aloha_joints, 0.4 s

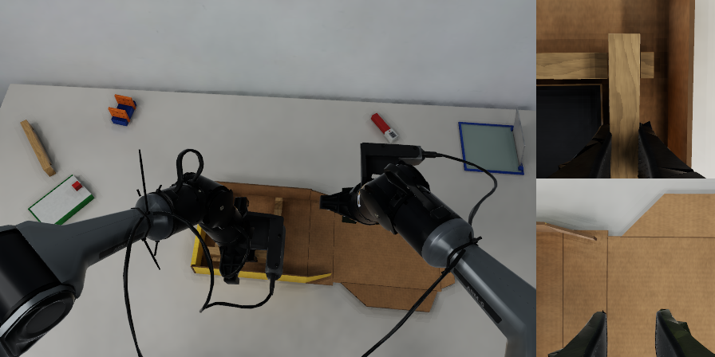R joints 29 90 -60 -13 47 36, 320 -163 133, 33 1 -95, 1 -100 -1, 25. L joints -39 109 -67 -18 44 64, 259 16 49, -2 -26 -97, -100 3 1, 14. Camera 14 -31 821, 45 3 -89, 6 -100 0
[-0.687, 1.910, -1.178, -0.322, 0.759, 1.109, 0.14, 0.503, 1.569, -1.049, -0.225, 0.820, 0.627, 0.26]

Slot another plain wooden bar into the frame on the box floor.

[-0.688, 1.916, -1.167, -0.327, 0.743, 1.115, 0.00, 0.503, 1.569, -1.049, -0.225, 0.820, 0.627, 0.26]
